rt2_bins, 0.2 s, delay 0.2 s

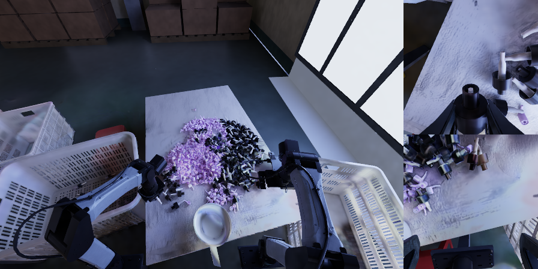R 219 -356 211, 15 -1 -99, -8 -100 0, 98. L 249 160 95, -2 2 -100, 67 -74 -3, 28. Camera -53 -54 856, 67 -3 -75, -6 -100 -2

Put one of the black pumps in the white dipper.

0 127 128 129 127 127 128 0 128 128 129 128 128 128 255
